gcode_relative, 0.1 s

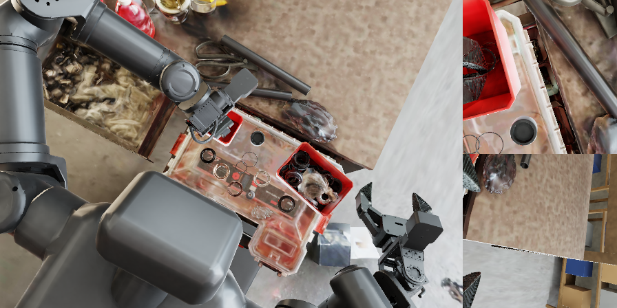R 378 -342 183, 78 21 -58, 27 -96 2, 95. L 320 80 47, 10 -4 -99, -29 -96 1, 3. Camera 148 -50 1061, 12 7 -99, 50 -87 0

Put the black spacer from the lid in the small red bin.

T2 G91 G1 X0.2 Y-0.1 Z-2.2 A0.0 B0.0 C0.0 S0.0
